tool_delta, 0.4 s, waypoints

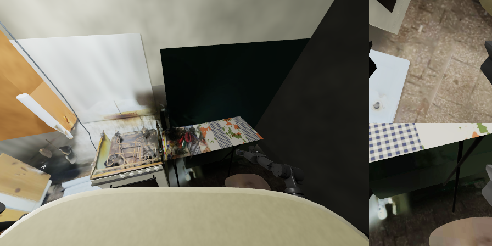R 421 788 472, 0 70 72, 100 1 -2, 78. L -628 866 79, 25 95 18, 58 0 -81, 77. Base. Camera 905, 0 73 68, 100 0 0

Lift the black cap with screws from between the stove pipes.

R500500500500500500500 L500500500500500500500 B519506486
